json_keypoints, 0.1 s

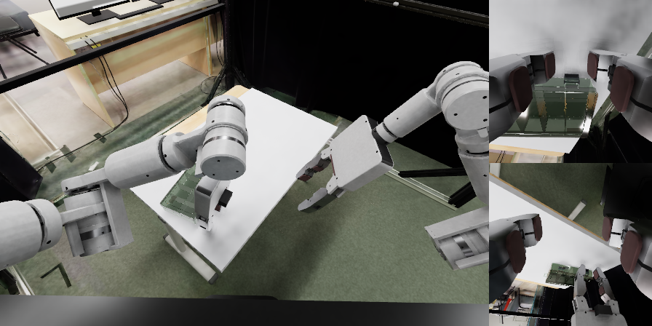R 460 -189 93, 4 42 -91, -100 9 -1, 101. L 406 101 23, 6 15 -99, -92 40 0, 59. Base. Head 0 50. Camera 60 -1 717, 64 0 -77, 2 -100 1
{"right": {"points": [455.2, -239.2, 201.7, 520.7, -194.1, 93.4, 400.2, -182.9, 92.8]}, "left": {"points": [398.3, 82.6, 141.8, 369.4, 116.7, 23.6, 442.2, 85.3, 23.3]}, "base": [0.0, 0.0, 0.000], "head": [0.000, 0.872]}

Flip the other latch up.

{"right": {"points": [455.0, -239.1, 201.8, 520.7, -194.1, 93.5, 400.2, -182.8, 92.7]}, "left": {"points": [398.3, 82.6, 141.8, 370.1, 116.4, 23.6, 441.5, 85.6, 23.3]}, "base": [0.0, 0.3, 0.000], "head": [0.000, 0.870]}
